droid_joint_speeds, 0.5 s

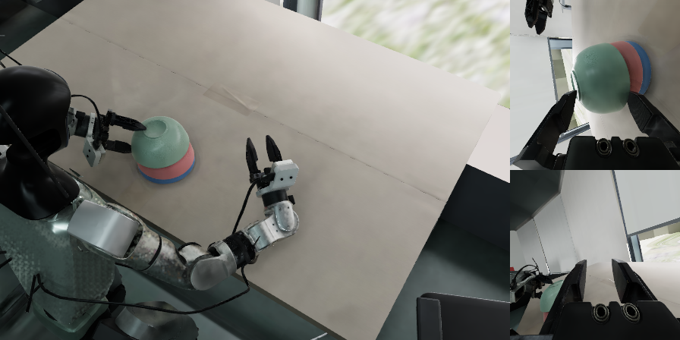R joints -31 -32 -13 35 53 0 74, 354 -189 178, 59 70 39, 80 -55 -23, 35. L joints -17 68 -25 -14 32 -25 -12, 278 88 82, 53 -74 -42, -26 33 -91, 71. Camera -242 -575 1022, 50 33 -80, 55 -83 0

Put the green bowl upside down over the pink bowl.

[0.00, 0.00, 0.00, 0.00, 0.00, 0.00, 0.00, 0.56, 0.00, -0.02, -0.01, 0.01, 0.02, 0.00, 0.02, 0.63]
